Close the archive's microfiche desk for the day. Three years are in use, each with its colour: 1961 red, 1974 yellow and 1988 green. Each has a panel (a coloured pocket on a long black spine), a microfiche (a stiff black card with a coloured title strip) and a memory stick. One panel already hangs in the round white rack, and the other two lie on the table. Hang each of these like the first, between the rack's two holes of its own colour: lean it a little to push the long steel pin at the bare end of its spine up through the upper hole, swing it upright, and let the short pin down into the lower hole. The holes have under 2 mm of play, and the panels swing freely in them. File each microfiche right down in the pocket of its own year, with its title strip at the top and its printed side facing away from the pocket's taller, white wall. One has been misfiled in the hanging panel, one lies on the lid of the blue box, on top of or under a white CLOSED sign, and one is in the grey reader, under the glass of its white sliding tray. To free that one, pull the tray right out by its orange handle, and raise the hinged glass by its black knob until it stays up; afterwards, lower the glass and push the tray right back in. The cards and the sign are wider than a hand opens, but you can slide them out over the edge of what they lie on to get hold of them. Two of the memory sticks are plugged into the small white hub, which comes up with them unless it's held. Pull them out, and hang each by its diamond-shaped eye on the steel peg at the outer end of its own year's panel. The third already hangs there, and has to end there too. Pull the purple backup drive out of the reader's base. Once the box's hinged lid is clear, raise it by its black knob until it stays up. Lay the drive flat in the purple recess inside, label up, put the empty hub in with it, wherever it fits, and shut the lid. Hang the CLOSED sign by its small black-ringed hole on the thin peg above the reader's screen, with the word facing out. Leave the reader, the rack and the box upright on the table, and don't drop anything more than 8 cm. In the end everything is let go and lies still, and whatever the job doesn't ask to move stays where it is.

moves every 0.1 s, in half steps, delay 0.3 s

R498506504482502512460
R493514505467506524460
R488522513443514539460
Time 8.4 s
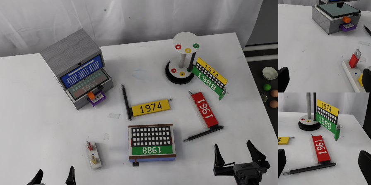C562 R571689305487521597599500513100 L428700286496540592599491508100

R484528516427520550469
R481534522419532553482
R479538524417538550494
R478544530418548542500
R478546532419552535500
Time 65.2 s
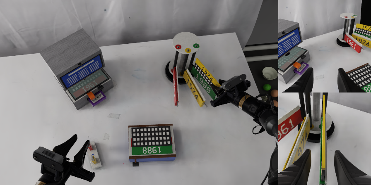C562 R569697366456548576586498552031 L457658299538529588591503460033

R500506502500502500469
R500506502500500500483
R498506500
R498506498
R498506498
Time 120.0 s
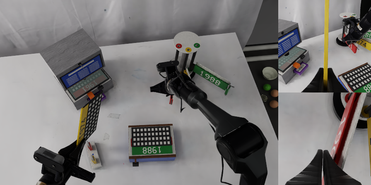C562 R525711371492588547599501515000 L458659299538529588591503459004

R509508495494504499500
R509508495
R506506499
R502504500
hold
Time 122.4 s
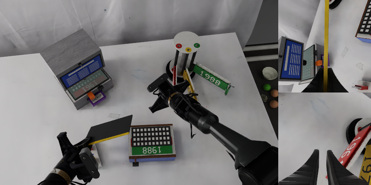C562 R516696357472570565576475560019 L460673304529552581529576441004

R444450397552422500500 L499504506500504514497
R449450387550424502500 L500502504
R454452380550426506500
R459452374547428510500
R465454371545430511500 L498502502
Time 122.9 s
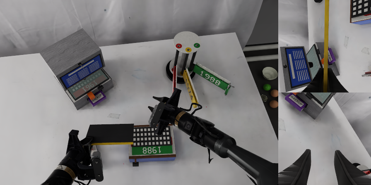C562 R508689342442551564541450577031 L460676305525556579502582442004

R473454374541436513500
R479458375537440513500
R486468398529452512500
R494476421521464511500
R498486451511478507500
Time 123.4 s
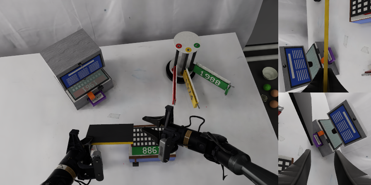C562 R500679317412528539506426567031 L460676305524556579501581442004

R499494472506488503500
R502498484502494502500
R501498488
R501498488
R501498488
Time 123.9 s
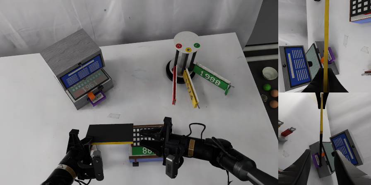C562 R498675306405521525498419559031 L460676305524557579502581441004

R501500490
R501500494
hold
hold
hold
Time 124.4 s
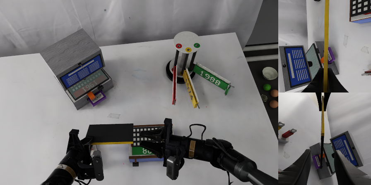C562 R498675305405520523498419559031 L460676305524557579502581441004

R483504504
R465506510
R452510514
R447510522
R453510523
R457508521
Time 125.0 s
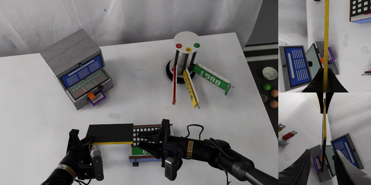C562 R496676304404519522497419558031 L460676305524557579502581441004

R466508518
R472506515
R482506512
R489504509
R493504507
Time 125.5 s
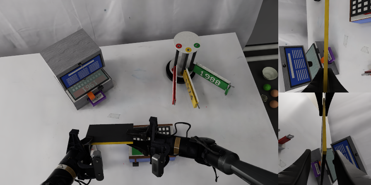C562 R488677307404519522497419558031 L460676305524557579502581441004

R493504507
R493504507496502498468
R493504507496502498468
R495502505496502498483
R498502502
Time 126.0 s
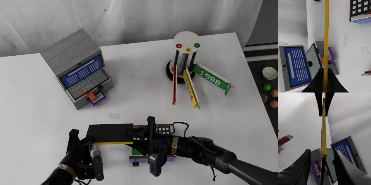C562 R486677307404519522497419558024 L460676305524557579502581441004

hold
hold
hold
hold
hold
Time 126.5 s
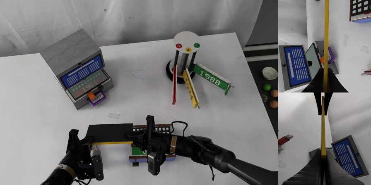C562 R486677308405520523497420559004 L460676305523557579502581441004

hold
L502500500502502500522
L502500500502502500522
L502500500500500500515
R500496496
R500494496 L496502500
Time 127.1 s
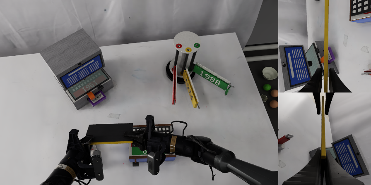C562 R486678308405521523497420560004 L460676305524556579501581442016

R498496496 L496502502
R498496496 L496502502
R498496496 L496502500
L496502500
hold
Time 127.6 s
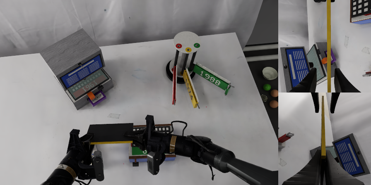C562 R486678308405522524496420560004 L460675305524556579501582442024

hold
hold
hold
L494488485
L490478469
